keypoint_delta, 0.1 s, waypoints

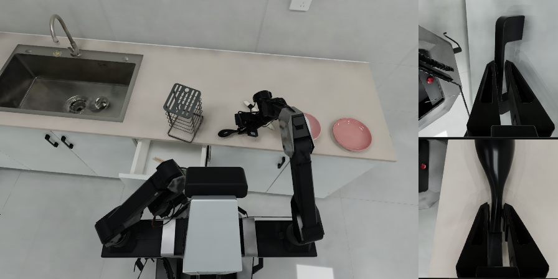R 155 958 565, -56 83 4, -9 -11 99, 12. L -186 1116 324, -17 81 55, 7 -55 83, 8. Camera 988, 2 88 48, 100 -2 0

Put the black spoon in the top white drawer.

R478456467498499518502501494 L500501500500507490501497504
